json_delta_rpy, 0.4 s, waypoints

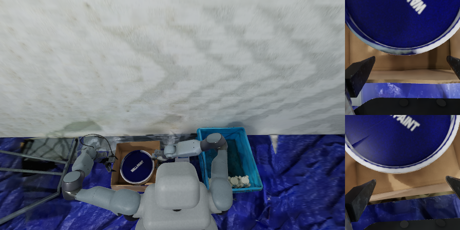R 388 149 214, 6 44 -89, 99 -11 1, 101. L 378 474 214, -2 -45 -89, -100 1 2, 101. Camera -111 18 1650, 56 -2 -83, -5 -100 -1

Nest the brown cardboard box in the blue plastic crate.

{"right": {"position": {"x": 27.0, "y": -6.1, "z": 26.3}, "rotation": {"roll": 3.3, "pitch": -2.6, "yaw": -14.6}, "grip": 0.84}, "left": {"position": {"x": -25.5, "y": -0.6, "z": 21.6}, "rotation": {"roll": -2.8, "pitch": -0.8, "yaw": -0.1}, "grip": 0.84}}
